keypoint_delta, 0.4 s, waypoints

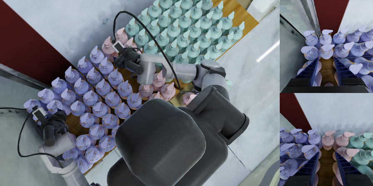R -115 990 382, -55 65 52, 69 0 73, 55. L -433 997 72, -42 72 56, 80 0 60, 56. Camera 1230, 0 99 17, 100 0 0

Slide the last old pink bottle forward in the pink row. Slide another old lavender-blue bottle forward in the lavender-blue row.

R456498536513515504530515499 L500500500504500503497500497
